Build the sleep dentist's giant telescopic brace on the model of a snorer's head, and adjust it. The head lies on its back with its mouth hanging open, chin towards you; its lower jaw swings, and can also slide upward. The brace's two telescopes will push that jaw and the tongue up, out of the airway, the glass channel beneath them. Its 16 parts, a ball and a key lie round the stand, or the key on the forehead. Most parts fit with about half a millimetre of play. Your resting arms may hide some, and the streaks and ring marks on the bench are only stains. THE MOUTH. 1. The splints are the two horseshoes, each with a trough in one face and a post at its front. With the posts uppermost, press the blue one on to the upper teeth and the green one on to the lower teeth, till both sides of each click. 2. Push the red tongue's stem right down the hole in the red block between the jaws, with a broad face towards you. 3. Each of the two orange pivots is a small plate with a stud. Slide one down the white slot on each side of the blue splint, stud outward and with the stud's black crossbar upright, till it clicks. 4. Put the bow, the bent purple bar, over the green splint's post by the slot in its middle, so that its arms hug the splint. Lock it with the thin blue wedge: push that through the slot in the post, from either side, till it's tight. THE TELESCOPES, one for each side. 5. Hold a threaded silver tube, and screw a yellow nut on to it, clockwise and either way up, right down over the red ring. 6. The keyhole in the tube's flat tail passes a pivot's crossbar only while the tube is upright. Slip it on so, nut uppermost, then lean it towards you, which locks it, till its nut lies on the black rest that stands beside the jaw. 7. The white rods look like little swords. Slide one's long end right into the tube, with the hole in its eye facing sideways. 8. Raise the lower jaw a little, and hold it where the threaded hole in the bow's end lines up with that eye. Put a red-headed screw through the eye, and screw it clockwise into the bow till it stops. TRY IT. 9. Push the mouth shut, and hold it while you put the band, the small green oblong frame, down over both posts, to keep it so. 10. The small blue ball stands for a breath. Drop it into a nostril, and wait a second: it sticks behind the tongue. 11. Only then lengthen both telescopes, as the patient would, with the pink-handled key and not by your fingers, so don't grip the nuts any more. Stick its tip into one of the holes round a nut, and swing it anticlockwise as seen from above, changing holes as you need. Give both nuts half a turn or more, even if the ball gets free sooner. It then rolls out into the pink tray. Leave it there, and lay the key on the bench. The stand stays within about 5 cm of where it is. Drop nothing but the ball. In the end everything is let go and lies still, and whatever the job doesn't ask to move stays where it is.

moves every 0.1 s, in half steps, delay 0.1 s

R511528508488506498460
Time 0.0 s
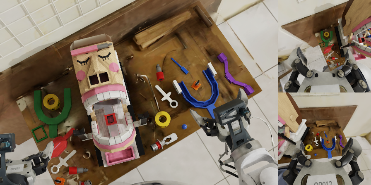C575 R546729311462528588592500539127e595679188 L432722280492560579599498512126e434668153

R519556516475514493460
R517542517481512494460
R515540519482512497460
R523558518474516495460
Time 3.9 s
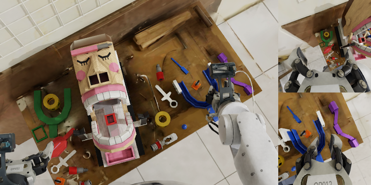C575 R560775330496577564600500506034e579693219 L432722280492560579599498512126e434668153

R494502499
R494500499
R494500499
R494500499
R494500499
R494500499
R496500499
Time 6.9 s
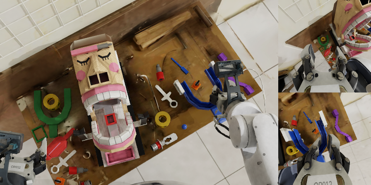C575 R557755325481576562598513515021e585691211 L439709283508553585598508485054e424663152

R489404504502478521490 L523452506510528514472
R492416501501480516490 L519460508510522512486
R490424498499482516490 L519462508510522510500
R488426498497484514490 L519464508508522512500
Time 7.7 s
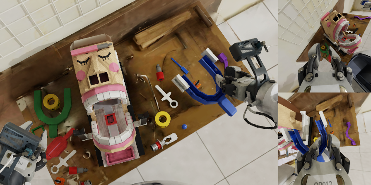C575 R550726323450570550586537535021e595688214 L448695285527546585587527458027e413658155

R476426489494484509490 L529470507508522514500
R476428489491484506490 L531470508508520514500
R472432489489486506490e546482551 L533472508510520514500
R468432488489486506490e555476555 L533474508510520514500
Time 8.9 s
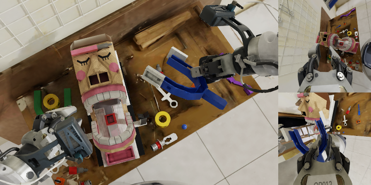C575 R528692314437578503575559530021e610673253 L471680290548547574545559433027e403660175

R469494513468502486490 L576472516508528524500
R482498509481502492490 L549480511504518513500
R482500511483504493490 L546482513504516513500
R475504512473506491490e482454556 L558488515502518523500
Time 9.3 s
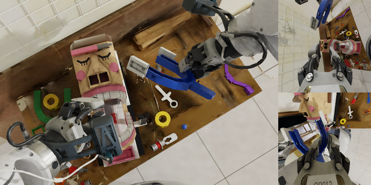C575 R523690315443581488579559517020e610662268 L483676292552552568525566430027e405665190

R481504513479504490490e487456546 L555484510501516514500e504500580
R487506516482504489490 L557484512499516514500e502490590
R479504514476506489490 L558492515498518524500
R481504513479506492490 L557484512501516518500
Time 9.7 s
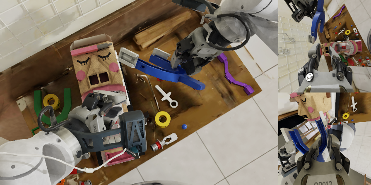C575 R518691317447581476583556505020e607655276 L493674295552560561508568427027e407666206

R494502509492502497490 L558484515497514516500e518474601
L564490516492516521500e525458620
Re511474508 L554486518496514520500
Re513468508 L554484518494512519500
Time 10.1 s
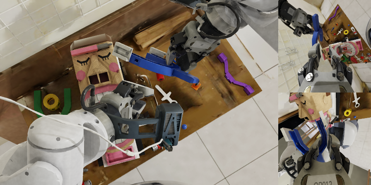C575 R516691318447580472584555499020e604651280 L506672298549569553490565424027e414660229

R508506503 L552488518490510521500e534438600
R504504501 L552484518491510517500e527424596
L526490515496506511500
Re507476505 L520492512496504509500
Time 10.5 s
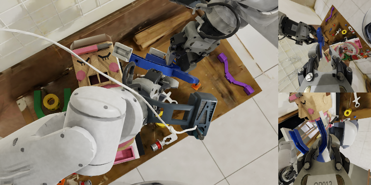C575 R517691318448581472584554499020e605648281 L514670300545577545479558421027e419652244

Re509470508 L523494508494504511500e514442545
R506504503 L525492509494504509500e510432547
L514492511496502509500
L513496508497502508500
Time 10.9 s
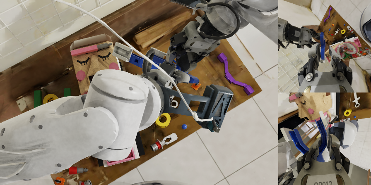C575 R517691318448581472584554500020e607644282 L519669301541582540474553419027e422642252

Re505476505 L515496507497502506500e506450523
Re507470507 L513498505495502505500e502442525
R504502501 L509496508499502506500
L509498508497502506500
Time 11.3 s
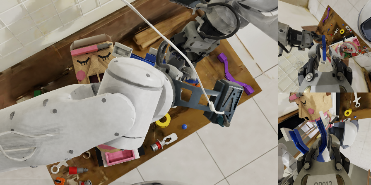C575 R517691318448581472584554500020e607642282 L521668302538584537471549418027e424634256

L508498501e504466511
Le497470508
L495500503
L498504502
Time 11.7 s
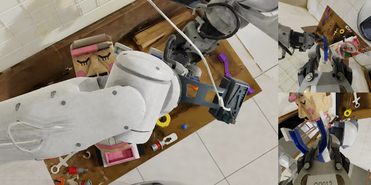C575 R517691318448581472584554500020e608641282 L523667303538585536470548418027e425629258

L498502500
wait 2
L505514505500500498500
L511526508
L511532506496500497500
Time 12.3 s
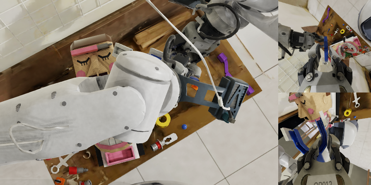C575 R517691318448581472584554500020e608641282 L523669304538585537470549418027e425629258

L512522500e502492502
L508518503e501486504
L505514507
L505514507
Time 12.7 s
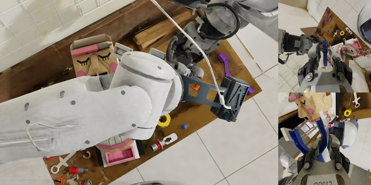C575 R517691318448581472584554500020e608641282 L525673305539585535471548417027e426630258

L508512503
L508514503
L508514503
L506510501
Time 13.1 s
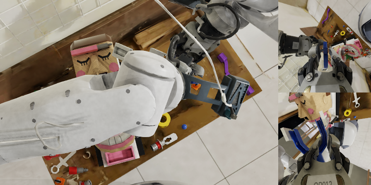C575 R517691318448581472584554500020e608641282 L526675306539585535471548417027e427630259

L502506498
L502504498
hold
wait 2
L502502498500500500473
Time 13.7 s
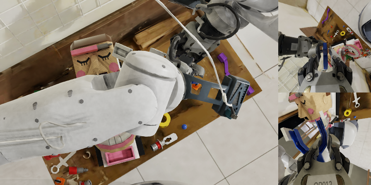C575 R517691318448581472584554500020e608641282 L526676306539585535471548417027e428631259

L500500498500500500473
L500500500500500500485
L500500500500500500488
L500500500500500500488
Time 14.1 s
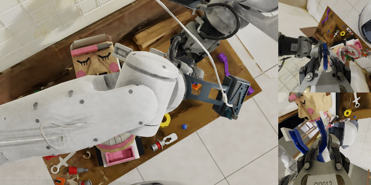C575 R517691318448581472584554500020e608641282 L527676306539585535471548417013e428631259

L500500500500500500488
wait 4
R502500502500500500514
R502500502500500500514
R500500500500500500511
hold
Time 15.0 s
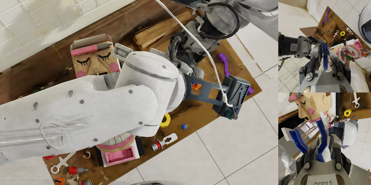C575 R517691318448581472584554500032e608641282 L527676306539585535471548417013e428631259

hold
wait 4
R517476509
R531452518
R525462519
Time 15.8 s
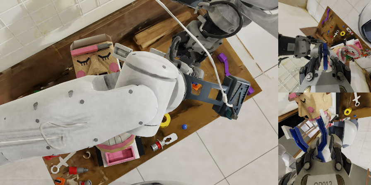C575 R519688318448581471584554500033e608640282 L527676306539585535471548417013e427631258

R514496499506500501500 L477502482491496492490
R515520476508496501500e530486481 L454506461481492484490
R511518476506496501500e527482485 L457504470484492487490
R507532471508496499500 L462504475486492487490
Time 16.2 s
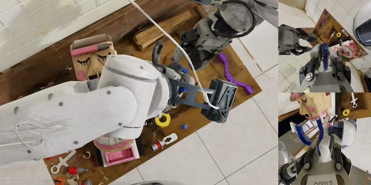C575 R522687318447581474584555502033e613638280 L521677301543585530476543413013e421633255

R499546461512496502500 L459504470483490485490
R500550455508496501500 L456506476484490485490
R498550453508494503500 L458504476487490483490
R498554453509494504500 L454508473483490481490
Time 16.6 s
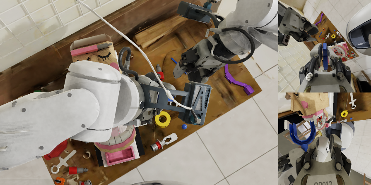C575 R522696311447582480582556509033e618639275 L513678295551583523486534407013e410636246

R500550455506496501500 L457508478487490483490
R500550455508496501500 L458508484489490484490
R498554453510494502500 L457508482488490479490
R500550453508494501500 L458512486487490481490
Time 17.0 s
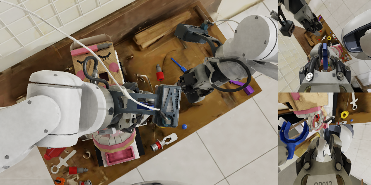C575 R522707302446583484581556516033e621641270 L504680291561577519496526404013e401638236

R498550455508494503500 L461512491489490482490
R498556453509496504500 L463510493490490478490
R500552453506496501500 L462512495491490482490
R501528472 L459514501492488478490
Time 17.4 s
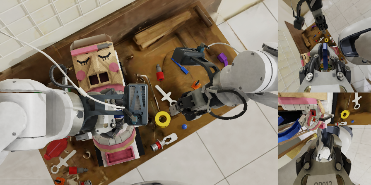C575 R521715295445582488580557521033e623643267 L498682289569570517505520402013e395640227

R501508492 L457514504491486472490
L451520511489486470490
L458520517492488468490
L463518524494488468490
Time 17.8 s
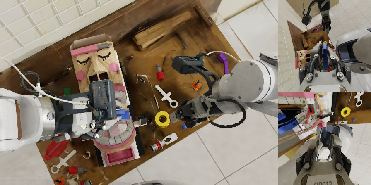C575 R521717293445582488580557522033e624644266 L491684290581555519515512402013e392642217

L467518526494488468490
L470518531494490466490
L475520536494490466490
L484532530496492477490e514516515
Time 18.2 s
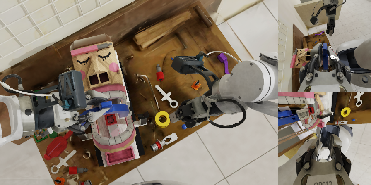C575 R521718293445582488580557522033e624644266 L485687296591535523523504403013e393647213

L490538521498496487490e511506518
L494536511499500494490
L497522508
L499518504
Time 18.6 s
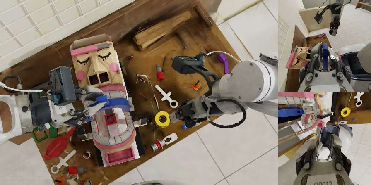C575 R521718293445582488580557522033e624644266 L483693300593527525526501403013e395649215

L502518500
L500518500e500490512
L500516500e497486514
L498514502
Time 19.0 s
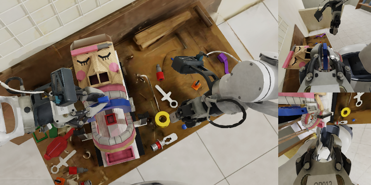C575 R521718293445582488580557522033e624644266 L484696300593526525526500403013e396650217

L495514503
L499512504
L502508502
Le497490508
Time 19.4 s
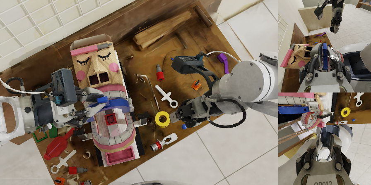C575 R521718293445582488580557522033e624644266 L483699300593527525526501403013e396649218

Le497490508
hold
L496498501
L496498501
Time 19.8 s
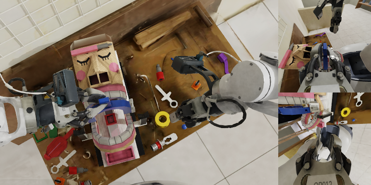C575 R521718293445582488580557522033e624644266 L483699300593527525526500403013e396649220

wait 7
L499500508494500499490
L497500516491500496490
L499500514494500499490
L501500508
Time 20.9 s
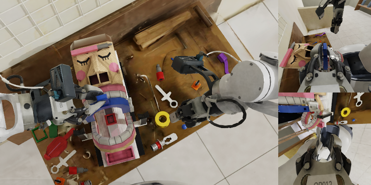C575 R521718293445582488580557522033e624644266 L482699302593527524526496404013e397648221

L501498506498500500490e499486518
L499502506e498484520
L497506504
L497508506
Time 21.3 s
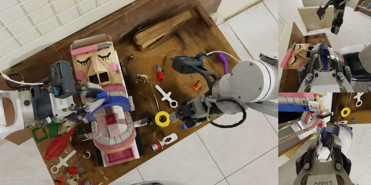C575 R521718293445582488580557522033e624644266 L482699303593526524526495404013e397646223

L501506506
L503502505
L503498505e499486514
L501498504e499484516
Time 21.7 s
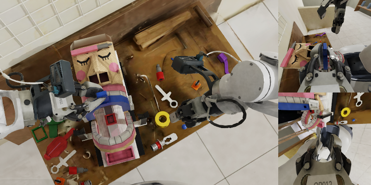C575 R521718293445582488580557522033e624644266 L482699304593526524527495404013e397646224

L497498504
L497500506
L497500508
L497500508
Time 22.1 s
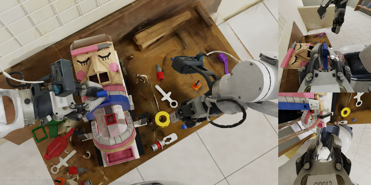C575 R521718293445582488580557522033e624644266 L482699304593527524526495404013e397644225

L497500506e500492510
L499500504e501492508
L499500504
hold
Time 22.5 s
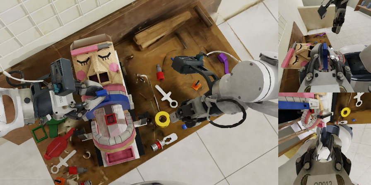C575 R521718293445582488580557522033e624644266 L482699304593527524526495404013e397643226

L497500504
L497500504
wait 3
L499500508508500501490
L496500509515500505490
L496500509511498504490
hold
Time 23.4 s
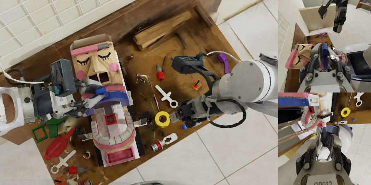C575 R521718293445582488580557522033e624644266 L482699305593527525526501403013e397643227

hold
hold
L498498502500500500515
L500498502500500500515
L500500500500500500512
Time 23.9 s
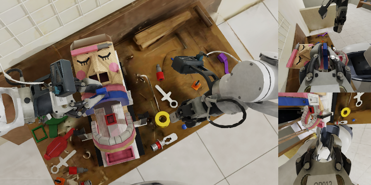C575 R521718293445582488580557522033e624644266 L482699306593527526526502404019e397643226

L501502496
L501502496
L503502496
L503502494
L474498485498500500500
L448492474498498500500
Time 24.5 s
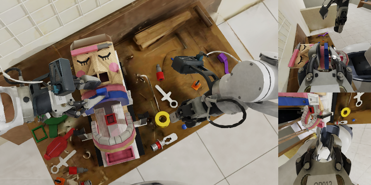C575 R521718293445582488580557522033e624644266 L480698306593526526527502404026e396643225

L451496477
L468518486491486502500
L475540491487472504500
L472552489485468503500
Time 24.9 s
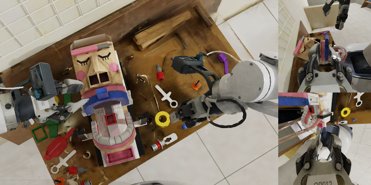C575 R521718293445582488580557522033e624644266 L470701305588530537539500408026e392641219

L474552487485470503500
L476552489485468503500
L476552489485468503500
L478554488485470503500
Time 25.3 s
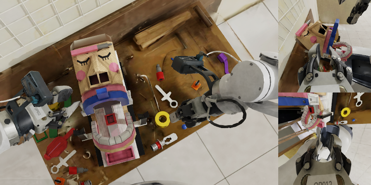C575 R521718293445582488580557522033e624644266 L464710305577535552558494419026e390642213

L476552489485470503500
L476552489485468503500
L477552490485468503500
L479552490485470503500
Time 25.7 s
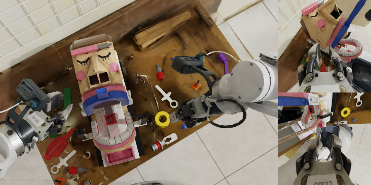C575 R521718293445582488580557522033e624644266 L457721305559544567578490438026e390644208

L477552492485470503500
L481550492485468503500
L483550491486468501500
L485550491486470501500
